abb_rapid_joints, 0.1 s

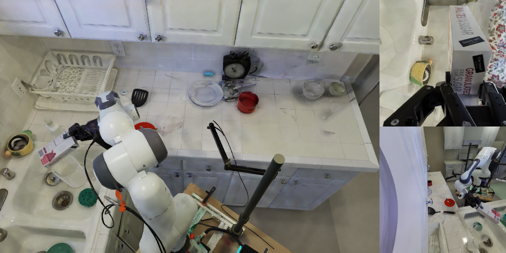R joints 0 14 -25 -124 94 107 -49, 632 -38 249, 60 75 -26, 10 26 96, 36. Camera -198 147 1307, 33 -45 -83, -80 -59 0
MoveAbsJ [0.3,13.8,-25.3,-124.4,93.8,107.0,-49.0], vmax, fine, tool0;
g_MoveTo 35.7;

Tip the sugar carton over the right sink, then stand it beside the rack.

MoveAbsJ [-3.5,21.5,-23.0,-122.9,104.7,95.2,-52.4], vmax, fine, tool0;
g_MoveTo 0.0;
